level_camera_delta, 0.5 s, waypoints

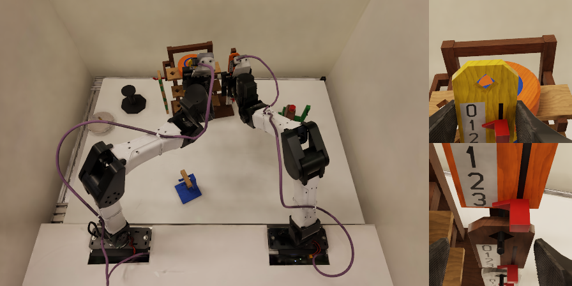R 75 759 730, -22 18 96, 97 0 22, 60. L -57 586 614, -17 -16 97, 98 6 18, 40. Camera 964, 1 86 50, 100 -1 0

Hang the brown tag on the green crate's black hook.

R503497503501501501499 L500500500500500500498
